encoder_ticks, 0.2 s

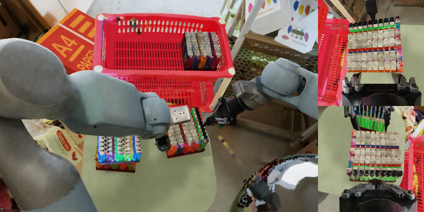R joints -145 -36 108 103 37 -26 -55, 432 -87 611, -1 47 -88, 98 16 7, 0. L joints 102 69 -62 -123 -98 24 -3, 405 45 610, 27 -25 -93, -96 -16 -24, 70. Camera 3 184 1500, 49 -13 -86, -6 -99 11
396,1641,3282,3225,2470,1747,1423,0,3212,2829,1347,651,928,2316,2014,70

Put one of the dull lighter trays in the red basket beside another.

427,1636,3269,3235,2498,1753,1418,0,3194,2825,1330,651,927,2313,2026,70
